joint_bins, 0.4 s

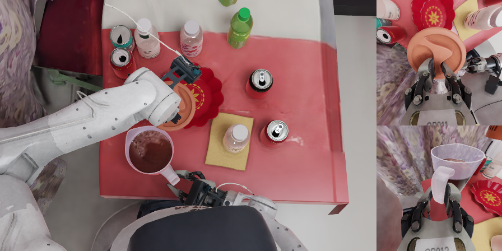R joints -114 -67 58 -94 -101 -27 -21, 217 61 138, 38 92 -12, 92 -38 1, 27. L joints 37 -61 -20 -103 30 25 -87, 377 74 257, 11 -10 -99, -63 -77 1, 18. Camera 124 15 1430, 18 1 -98, 3 -100 0

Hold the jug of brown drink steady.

128 128 128 128 128 128 128 0 129 160 142 81 122 163 137 0
